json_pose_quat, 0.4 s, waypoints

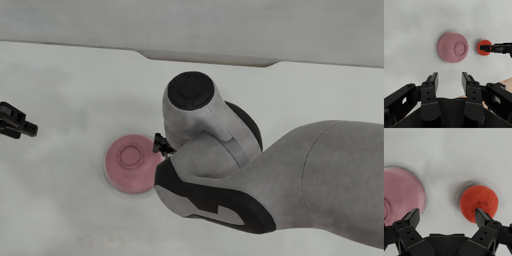R 385 25 102, -2 2 -100, -1 -100 -2, 85. L 362 327 275, 0 -50 -87, -1 -87 50, 38. Camera 146 -3 951, 34 3 -94, 8 -100 0
{"right": {"position": [0.385, 0.025, 0.102], "rotation": [0.011, -1.000, 0.007, 0.011], "gripper": 0.085}, "left": {"position": [0.362, 0.327, 0.275], "rotation": [0.257, 0.966, -0.004, 0.002], "gripper": 0.038}}

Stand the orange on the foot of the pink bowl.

{"right": {"position": [0.375, -0.026, 0.098], "rotation": [-0.004, -1.000, 0.005, -0.001]}, "left": {"gripper": 0.039}}
